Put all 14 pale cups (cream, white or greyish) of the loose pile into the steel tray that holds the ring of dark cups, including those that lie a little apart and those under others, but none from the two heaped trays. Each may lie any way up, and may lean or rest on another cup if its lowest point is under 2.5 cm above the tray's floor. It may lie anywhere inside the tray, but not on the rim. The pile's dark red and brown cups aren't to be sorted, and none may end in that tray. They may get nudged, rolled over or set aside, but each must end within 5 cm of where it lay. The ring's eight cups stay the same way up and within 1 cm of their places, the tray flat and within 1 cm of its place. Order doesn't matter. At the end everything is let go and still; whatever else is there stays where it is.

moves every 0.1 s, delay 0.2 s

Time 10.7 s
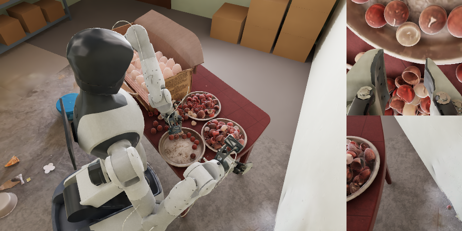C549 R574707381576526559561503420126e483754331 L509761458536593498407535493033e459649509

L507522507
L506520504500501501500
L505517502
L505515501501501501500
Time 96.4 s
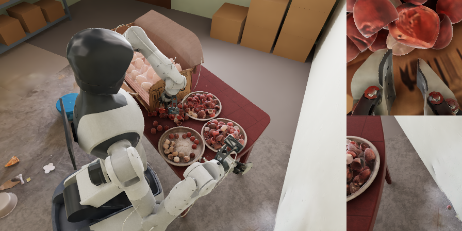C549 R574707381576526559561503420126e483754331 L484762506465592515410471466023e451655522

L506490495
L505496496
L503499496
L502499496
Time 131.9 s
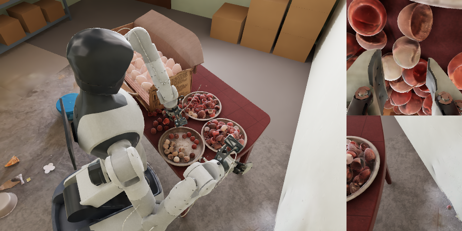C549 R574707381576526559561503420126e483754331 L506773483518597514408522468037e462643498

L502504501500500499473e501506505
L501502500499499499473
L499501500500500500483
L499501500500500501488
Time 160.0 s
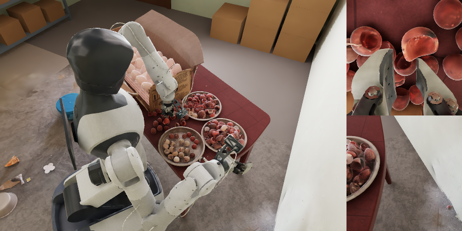C549 R574707381576526559561503420126e483754331 L492768482500600499433500425017e454639504

L500514500
L501510500
L500506500
L501503500501501500482
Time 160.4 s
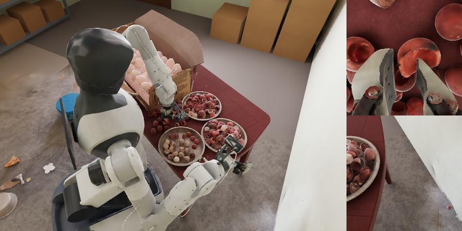C549 R574707381576526559561503420126e483754331 L492773482500600499433499425017e458643504

L501502500501501500482
L501501500500501500490e500503504
L501501500500500500490e499503505
L501501500500500500490
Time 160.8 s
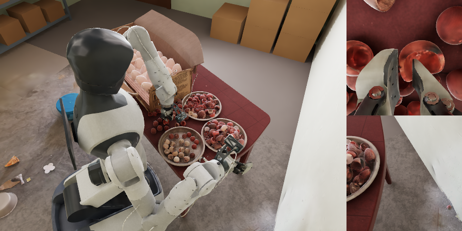C549 R574707381576526559561503420126e483754331 L492774482500600500433500426010e458644504

hold
L500494500
L500489500
L501475500
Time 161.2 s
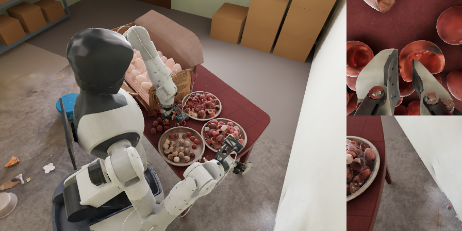C549 R574707381576526559561503420126e483754331 L492774482500600500433500426010e457643505

L501464499
L503467499
L502475499
L500487499
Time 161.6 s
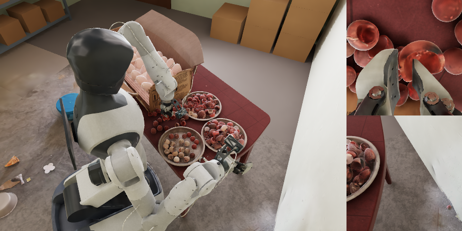C549 R574707381576526559561503420126e483754331 L492762483499600500433500426010e452638505

L501495499e496501506
L499499498e498503506
hold
hold
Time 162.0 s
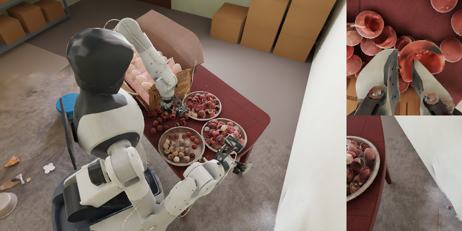C549 R574707381576526559561503420126e483754331 L492759483500600500433500426010e449635506

hold
hold
hold
hold
hold
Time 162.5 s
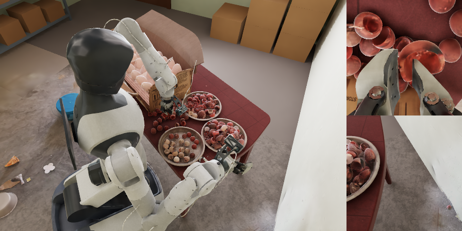C549 R574707381576526559561503420126e483754331 L492759482500600500433500426010e448636506

L499500510502502501490
L498500519503505502490
L498499533504506503490
L498498544506507503490
L498504543506507503490
L497511536506507503490e502509509
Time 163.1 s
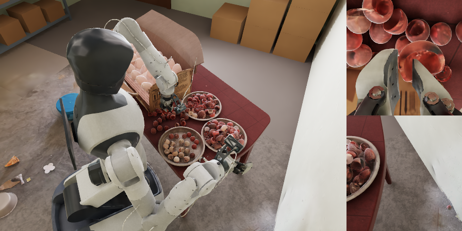C549 R574707381576526559561503420126e483754331 L491759494496600506425501434010e448636508

L496519523505506503490
L496524512504506503490
L498522506503504502490
L498518504
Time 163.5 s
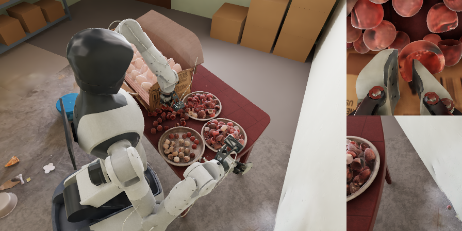C549 R574707381576526559561503420126e483754331 L490765505493599515418503442010e449640510

L499512503500500500514
L499508502500500500509
L500504501500500500506
hold
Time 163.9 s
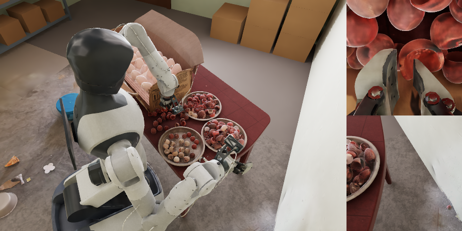C549 R574707381576526559561503420126e483754331 L489771505493598516418503443019e453643510

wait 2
L501499501
L500497501
L500493500
L500491500
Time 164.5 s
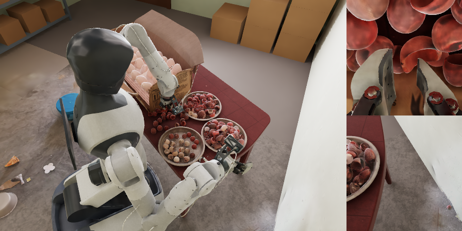C549 R574707381576526559561503420126e483754331 L489771506493598516418503443019e453643510

L499488498500501500500
L498485497499502500500
L497482494498510501500
L497481492497517501500
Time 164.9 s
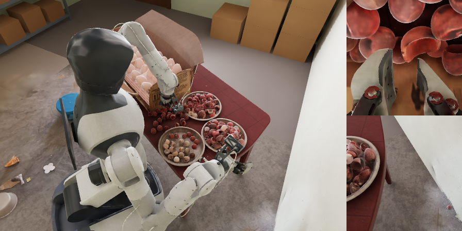C549 R574707381576526559561503420126e483754331 L489766505493599516417503445019e450640510

L495483485496521501500
L493484482495524501500
L491489478494527502505e484499512
L491493477494528502505e487504515
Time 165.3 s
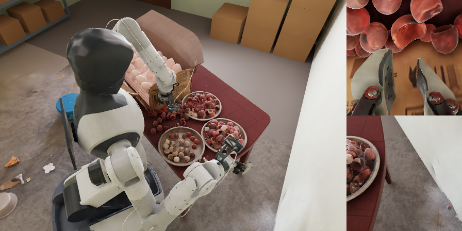C549 R574707381576526559561503420126e483754331 L487760501495599513404498473019e445637511

L490497475494529502505
L489499475494530503500
L489500477493530503500
L490500479493530503500
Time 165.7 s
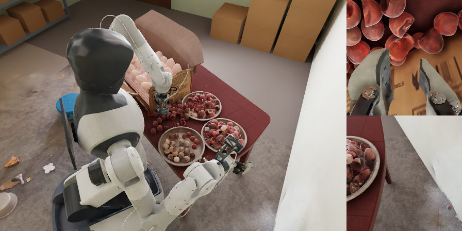C549 R574707381576526559561503420126e483754331 L483758492496600507402494517024e440638516

L491501481494529503505
L493502483494528502505e501506505
L494502486494526502505e502500499
L494501491496524503500
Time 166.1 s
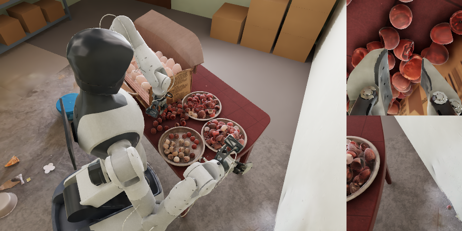C549 R574707381576526559561503420126e483754331 L481759485494600501419495559029e439643521

L496501494496519502500
L499501495496516502500
L500500497498509501500e505488486
Le504488487
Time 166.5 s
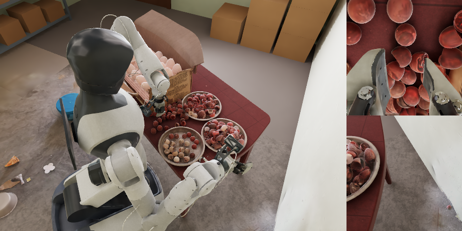C549 R574707381576526559561503420126e483754331 L479759482490599497442496581031e440642520

L500499503
hold
hold
hold
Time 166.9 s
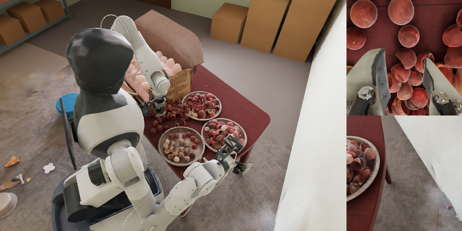C549 R574707381576526559561503420126e483754331 L479759482490599497443497582031e442641518

L503510503
L505520506
L505529507
L504533506e523513493
L500529503e521511492
L498524502
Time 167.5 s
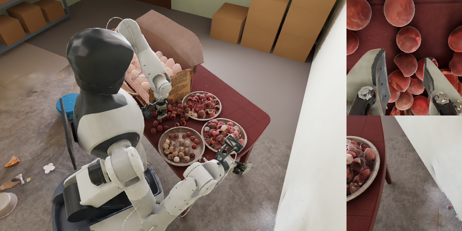C549 R574707381576526559561503420126e483754331 L481769484491600497443498582031e447645518

L498516500
L498511500
L500505500500499500478
L500502500500500500478
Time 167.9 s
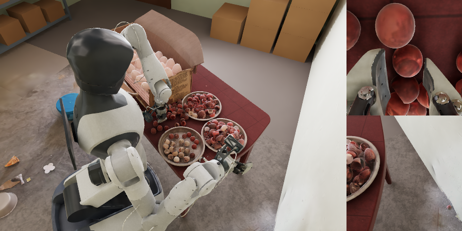C549 R574707381576526559561503420126e483754331 L481776484490599497443497582031e452649516

L501501500500500500486
L501501500500500500486
L500501500500500500486
hold
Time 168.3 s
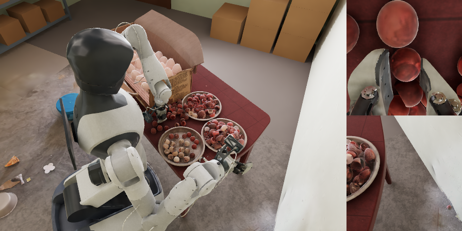C549 R574707381576526559561503420126e483754331 L481777484490599497443496582025e452649516

L500498500500499499490
L500495500
L500487501501491496490
L500481501502483493490
L497484505502479491490
